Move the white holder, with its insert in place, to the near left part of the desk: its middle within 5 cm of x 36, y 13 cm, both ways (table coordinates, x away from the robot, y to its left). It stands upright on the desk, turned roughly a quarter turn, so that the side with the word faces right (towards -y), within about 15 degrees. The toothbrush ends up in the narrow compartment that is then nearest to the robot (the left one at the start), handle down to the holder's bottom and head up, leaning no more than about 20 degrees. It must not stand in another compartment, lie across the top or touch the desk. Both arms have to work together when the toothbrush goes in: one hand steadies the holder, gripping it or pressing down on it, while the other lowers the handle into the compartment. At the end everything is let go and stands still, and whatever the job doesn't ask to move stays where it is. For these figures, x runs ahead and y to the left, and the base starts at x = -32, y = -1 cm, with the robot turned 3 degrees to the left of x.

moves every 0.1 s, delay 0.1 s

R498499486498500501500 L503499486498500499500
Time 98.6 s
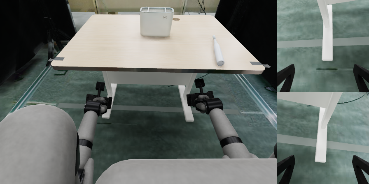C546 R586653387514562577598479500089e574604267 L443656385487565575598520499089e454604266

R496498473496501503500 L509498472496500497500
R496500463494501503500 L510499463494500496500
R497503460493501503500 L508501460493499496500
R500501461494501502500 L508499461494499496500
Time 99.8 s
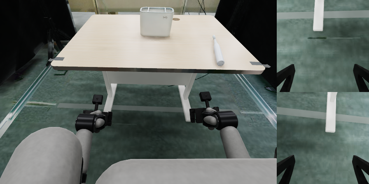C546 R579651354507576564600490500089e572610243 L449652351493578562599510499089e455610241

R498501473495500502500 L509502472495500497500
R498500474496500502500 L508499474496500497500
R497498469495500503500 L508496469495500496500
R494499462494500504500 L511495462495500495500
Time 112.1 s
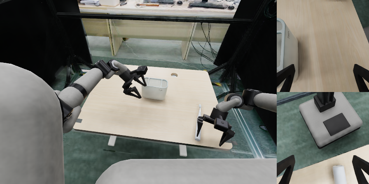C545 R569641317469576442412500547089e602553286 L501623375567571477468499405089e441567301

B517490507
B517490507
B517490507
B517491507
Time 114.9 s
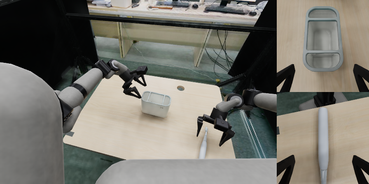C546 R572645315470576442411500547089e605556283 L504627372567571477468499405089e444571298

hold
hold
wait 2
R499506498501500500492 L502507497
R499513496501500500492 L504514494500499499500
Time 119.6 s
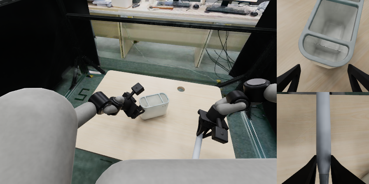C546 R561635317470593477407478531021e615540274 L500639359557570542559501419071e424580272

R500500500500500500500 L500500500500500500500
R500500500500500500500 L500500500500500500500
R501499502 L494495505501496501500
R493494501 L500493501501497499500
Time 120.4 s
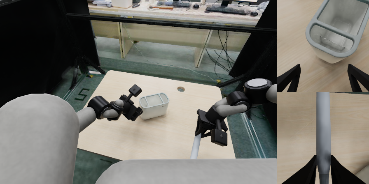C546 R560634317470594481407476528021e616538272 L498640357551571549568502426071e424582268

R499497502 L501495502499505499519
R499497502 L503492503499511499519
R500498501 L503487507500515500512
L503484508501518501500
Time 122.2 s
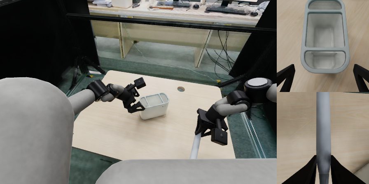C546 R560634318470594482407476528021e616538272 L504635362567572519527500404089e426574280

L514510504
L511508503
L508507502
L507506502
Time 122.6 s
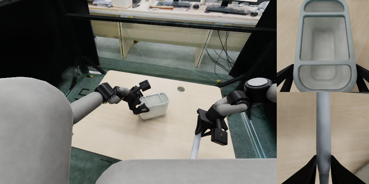C546 R560634318470594482407476528021e616538272 L509640363568571518526500404089e431578282

L507506502
L506505501
L505503500
L504503501
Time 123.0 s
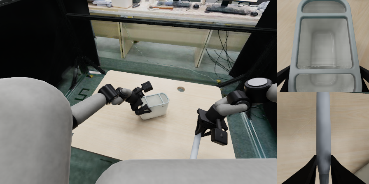C546 R560634318470594482407476528021e616538272 L512642364568571518526500403089e433580283

L504505502
L504504501
L502501500501500500481
L501500500501500500481
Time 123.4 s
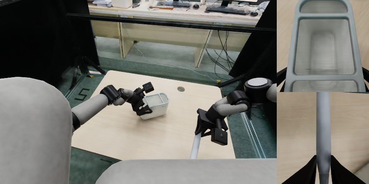C546 R560634318470594482407476528021e616538272 L513644364568571518526500403085e434581284

L500500501500499500489
L500500501500499500494
L500499501500500500494
L500499500500500500494
L499499500500500500504
L500499500
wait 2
R497497501502499500500 L498492499500498500500
R496496501504499500500 L497485499500497500500
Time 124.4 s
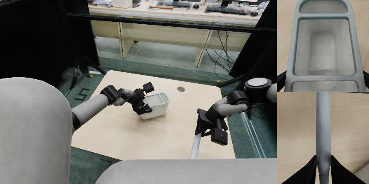C546 R560634318470594482407476528021e616538272 L513643364568571519527500404076e434581283

R494494502507498501500 L492485496501490499500
R494494501507498501500 L484493493501483500500
R493492501508497500500 L480498491500480500500
R492491501509497500500 L480502488498481500500
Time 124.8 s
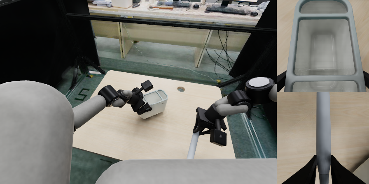C546 R557631319469595490407472523021e617535270 L510639362564570531542501409076e430582279

R491490501510497501500 L481500490499481499500
R492491501510497501500 L481499491500481499500
R492491502510497500500 L481499491500480500500
R491490502510497500500 L481499489500480500500
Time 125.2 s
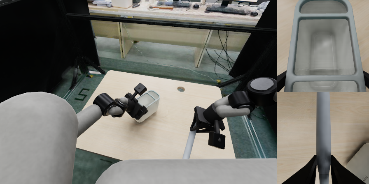C546 R553627320468595502407468516021e618532267 L503639359553571547566500425076e428586270

R491490502511497501500 L483500488500481499500
R491490502511497501500 L482500489500481499500
R492491501510497501500 L482500489499481500500
R491490501510496501500 L483500489499481499500e522528468
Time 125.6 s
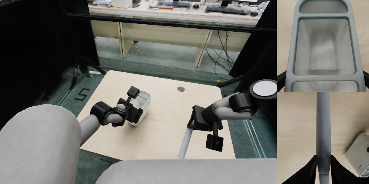C546 R549623321466593515407465507021e618530264 L494640354538571560584501446076e430593260

R491490502510497501500 L485498490500481498500e530533466
R491490502510497501500 L485499490501480499500
R490490502510497501500 L490505491500486499500
R490490502510497501500 L493508497501491499500e528516480
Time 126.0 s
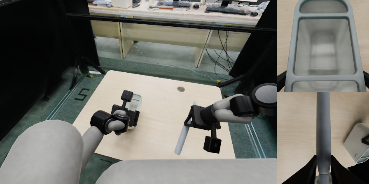C546 R546620322464589526407463498021e618527261 L488641350522571566595501468076e439603248

R490489502510497501500e496490497 L496508500501496499500e520510488
R490490501510497501500e496490497 L499505501
R490487506512496500500 L501503500499500499514
R489485509513497501500 L499501501500500500514
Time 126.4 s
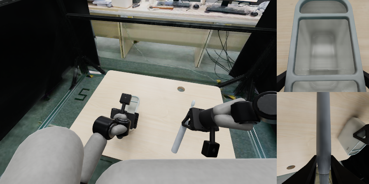C546 R543616322462585536408463490021e618525259 L487644349518571568597500474078e447608243

R487488500510496502500 L500489506500500500511e518507501
R490490501510497501500 L502478511e524510506
R491491502510497501500 L504466516
R489491500509497501500e496494501 L505464518501501499500
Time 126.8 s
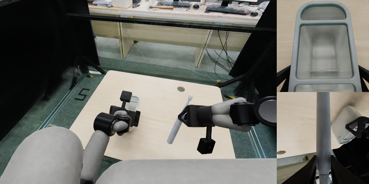C546 R538611325459578548409464479021e617524258 L487640351518572567596501474088e451610244

R493495499505498501500e495492503 L502471515
R491489505508497500500 L500483510503508498484e491496508
R489484510512497501500 L498493505502515497484e472488502
R488490501511496501500 L494498503502518498472
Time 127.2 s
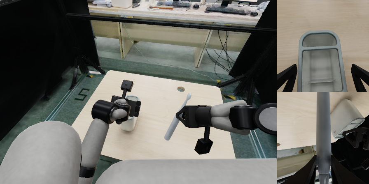C546 R536608325457572554410466474021e616522258 L489631356526570567594498466077e451609250

R487490500510496502500 L496497503503520498483
R486489501510496502500 L495500502502520498473
R486490500510496502500e495497507 L495501501502519498484
R486490499510497502500e495496508 L495499502502519498473
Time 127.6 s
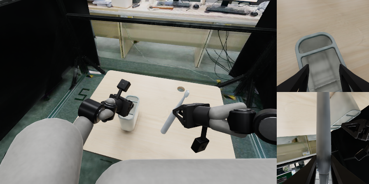C546 R532604326453563562412468465021e616523258 L488630357546566560581496442040e436601251

R487486504512496501500 L495499501502519498483e468470509
R486483508512496501500 L494499502502519498473e472471511
R486490503510497500500 L494499502502519498484
R482491505510497501500 L495499502502519498495
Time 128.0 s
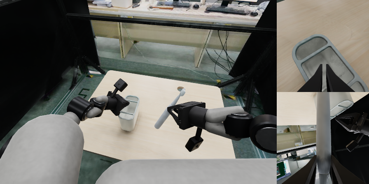C546 R527600327448552568415472456021e615523261 L487630358564561547563495422003e425591254

R477491507510497501500 L494499503503519498500
R472494509507498501500e489506530 L496499502502519498500
R469494511505498501500e486506534 L496499502502519498500
R467494512504498500500 L496497503503519498500
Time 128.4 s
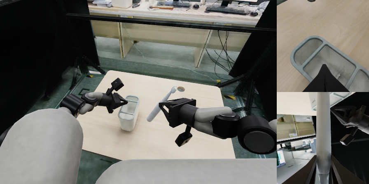C546 R520597330446544572416476452021e613526268 L486630358575557532542495410000e422586258

R468494514503499501500 L496497504503519497500
R469497513 L498497503503519497500
R472501511 L498497503502519497500
R481500506 L500496503502511498500
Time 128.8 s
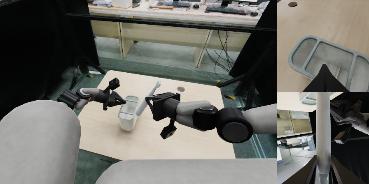C546 R507596336445541573417478449021e607530280 L484631358584553509513497401000e423584266

R483500505e488503516 L500498504502510498500
R484502507e487503516 L500500502502513498500
R484499507 L498502502501512498500
R487501503 L502500503502506499500
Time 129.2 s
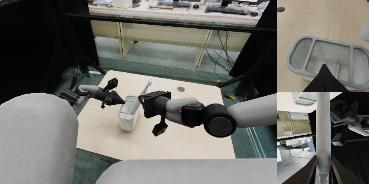C546 R501597338445542572417478449021e603532286 L483632359586551496497498400000e427585272

R489502505 L502503501
R491504505 L501506499500502500500e500494505
R492503503 L500506499e499493506
R494504502 L500502501
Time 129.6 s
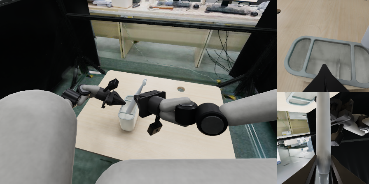C546 R497598339444541572417478449021e601535289 L484633359586550492492499400000e429585275

R495506502 L499502502
R496506502 L499504500
R496503501 L498505500
R496500501 L499504499
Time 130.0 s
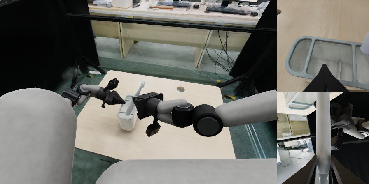C546 R496601340445542572417478449021e600537291 L483633360586550493491500400000e429584276

R497498501 L499504499e498495502
R498498501 L499504499e498495502
R499498502 L499503499
R498498502 L497503498
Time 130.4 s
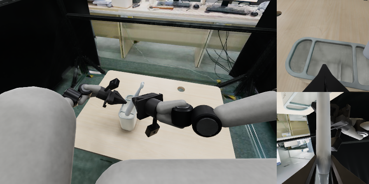C546 R496601340445542572417478449021e599537291 L485633360587549493491501400000e429583277

R498498501 L497503498
R499498500 L498502498
L498502499
L499502498
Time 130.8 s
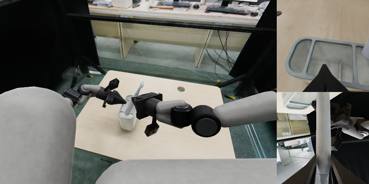C546 R495601340445542572417478449021e599538291 L484633360587550493491501400000e429583277

L499502498
R498503500 L500502499
R496507500 L500502499
R495511500 L500502498
R495511500 L500502499
R495511500 L500502498
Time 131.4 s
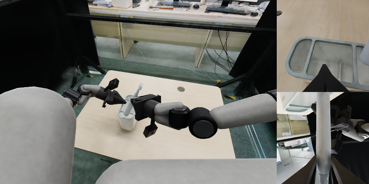C546 R494603340445541572417478449021e598540292 L484633360587550493491501400000e429583277

R495511500 L500502498
R490514501498499495500 L500502499
R486517503497500491500 L500502498
R481518502496500488500 L500502499
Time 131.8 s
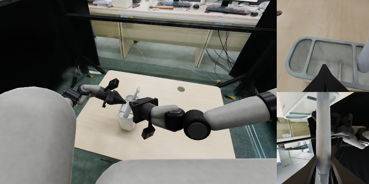C546 R492609341447544572416481450021e595544295 L484633360587550493491501400000e429583277

R481520501496499487500 L500502499
R483521501496499486500 L500502499
R486521501497499486500 L500502499
R491512499498499491500 L500502499
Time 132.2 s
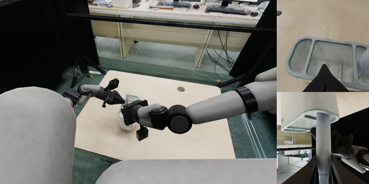C546 R486618342457557569413494451021e587546301 L484633360587550493491501400000e429583277

R494511499498499494500 L500502499
R496514499498499494500 L500502499
R495514498498499495500 L500502499
R497512498499500497500 L500502499
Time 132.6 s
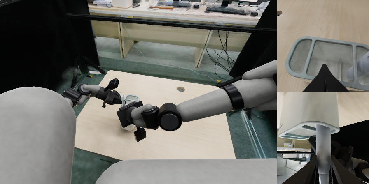C546 R484623343461562568413501450021e582547303 L484633360587550493491501400000e429583277

R499511498 L500502499
R500510497 L500502498
R501509497 L500502499
R500509497 L500502499
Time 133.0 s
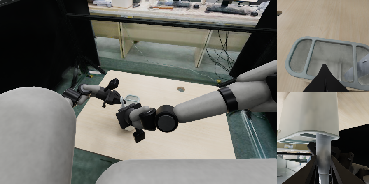C546 R483626343463563568413502451021e580550304 L484633360587550493491501400000e429583277

R500507497 L500502498
R500508496 L500502499
R500508496 L500502499
R500508496 L500502499
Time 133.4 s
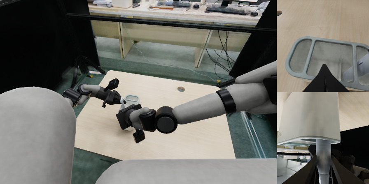C546 R483628344463563569413503451021e580551304 L484633360587550493491501400000e429583277

R499505495 L500502499
R500505495 L500502499
R501504496 L500502499
R500503496 L500502499
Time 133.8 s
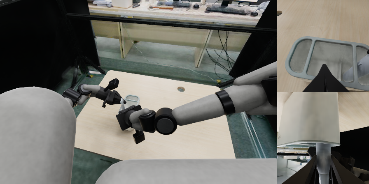C546 R483629343463563569413503451021e579552304 L484633360587550493491501400000e429583277

R500503496 L500502499
R500502497 L500502499
R500501498
R500501498 L500502499
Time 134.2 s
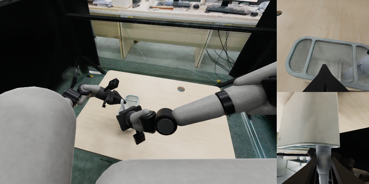C546 R483630343463563568413503451021e579552304 L484633360587550493491501400000e429583277

L500502499
L500502499
L500502499
L500502499
L500502499
R500499500500500500540 L500502499
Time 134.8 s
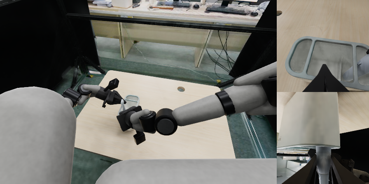C546 R484630343463563568413503451021e579552304 L484633360587550493491501400000e429583277

R500498500500500500540 L500502499
R503492495500500500528 L500494499
R506486490500500500508 L500487499
R511478485 L493479501
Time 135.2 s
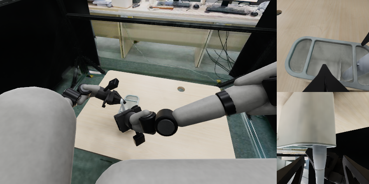C546 R482628340461563567414501449059e580551304 L483633360586550493492500400000e428582277

R518475487 L489472505
R515479490 L488477506e491483504
R512487497 L490481508e493484505
R509492500 L493486506
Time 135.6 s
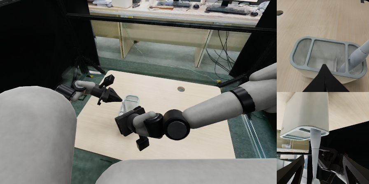C546 R486621333460563567415501448060e585545302 L479627360586550493492499400000e425579276

R508493499 L497489504
R506493498 L498491503
R506493499 L497490503
R507493500 L497489503
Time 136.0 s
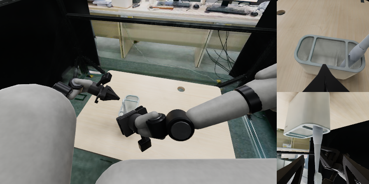C546 R487619332461563567414502448060e586543301 L477626361586551493492499400000e424577277

R506494500 L497489504
R506496502 L499490505e498490505
R504498503 L500490505e498490504
R504498504 L502491504
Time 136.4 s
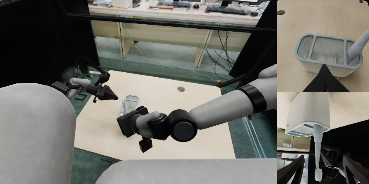C546 R488617330461563567414502448060e587542301 L475625361586550492492498400000e423575277

R504498504 L503492504
R504498504 L503492503
R504498504 L503492503
R502498502 L502494502
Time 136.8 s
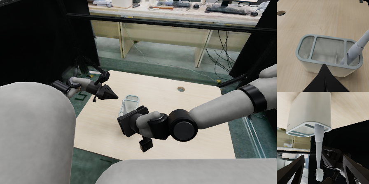C546 R489617331462563567414502449060e587541300 L475625361586550492492499400000e423574278

R501498501 L502496501
L502498500
hold
hold
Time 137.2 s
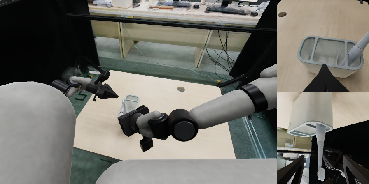C546 R489617331462563568414503450060e587541300 L475624361586550492492499400000e423574278

hold
hold
hold
hold
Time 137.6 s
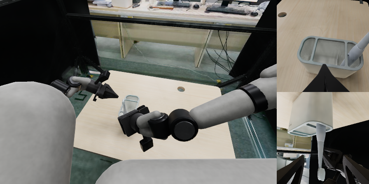C546 R489617331462563568414503450060e587541300 L475624361586550492492499400000e423574278

hold
hold
hold
hold
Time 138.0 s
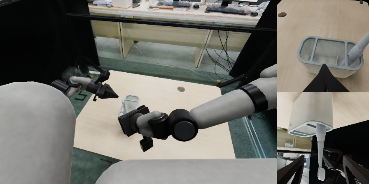C546 R489617331462563568414503450060e587541300 L475624361586550492492499400000e423574278

hold
hold
hold
hold
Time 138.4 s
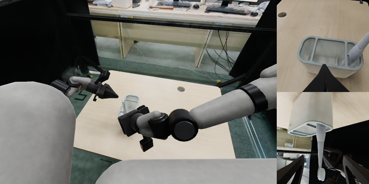C546 R489617331462563568414503450060e587541300 L475624361586550492492499400000e423574278

done
